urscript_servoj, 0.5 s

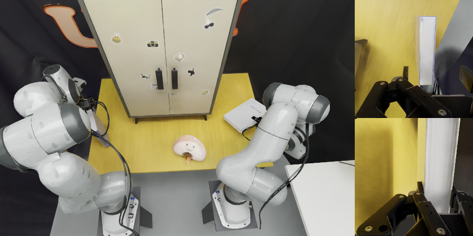R joints -31 50 -24 -127 103 93 -81, 441 -527 153, 83 47 -32, 26 19 95, 36. L joints 13 2 9 -137 -1 138 4, 462 460 341, 0 0 -100, -33 94 0, 76. Camera -154 -5 1313, 49 -3 -87, -7 -100 -1
servoj([-0.5349, 0.8669, -0.4123, -2.2110, 1.7988, 1.6173, -1.4118]) # right
rq_move(150) # right
servoj([0.2199, 0.0274, 0.1553, -2.3914, -0.0157, 2.4104, 0.0685]) # left
rq_move(35) # left

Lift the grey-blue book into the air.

servoj([-0.5455, 0.8876, -0.3884, -2.1954, 1.8642, 1.6417, -1.3739]) # right
rq_move(254) # right
servoj([0.2204, 0.0323, 0.1565, -2.3870, -0.0116, 2.4104, 0.0643]) # left
